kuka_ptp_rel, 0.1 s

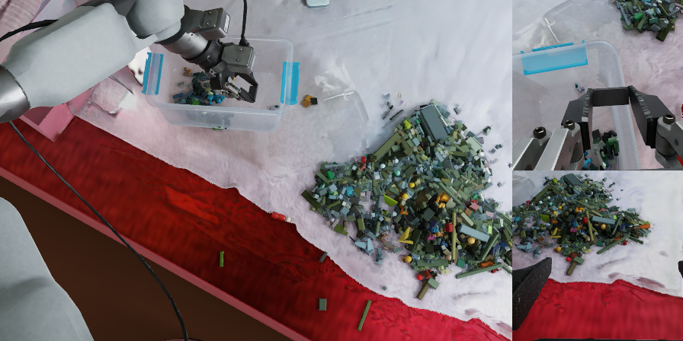R joints -114 78 74 134 19 -31 -40, 305 -335 228, 80 20 -57, 25 -97 1, 100. L joints -19 -30 65 -77 -41 20 57, 546 265 198, 16 -47 -87, -95 -31 0, 30. Camera 125 25 1274, 25 14 -96, 48 -88 0

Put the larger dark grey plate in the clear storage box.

L: PTP_REL {A1 0.70, A2 -0.61, A3 -0.06, A4 2.68, A5 -0.50, A6 -1.20, A7 0.08}
L: GRIP(0.0)
